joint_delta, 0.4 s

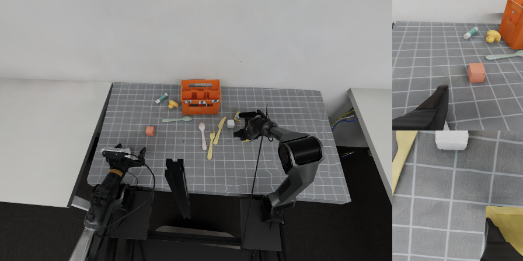R joints 17 96 -47 -9 30 16, 314 -218 51, 25 2 -97, 15 -99 2, 28. L joints -8 2 2 0 21 -7, 174 277 145, 92 -13 -36, -12 -99 7, 100. Camera -165 -7 941, 49 3 -87, 7 -100 1

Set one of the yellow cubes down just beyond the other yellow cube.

R449569339530585452472
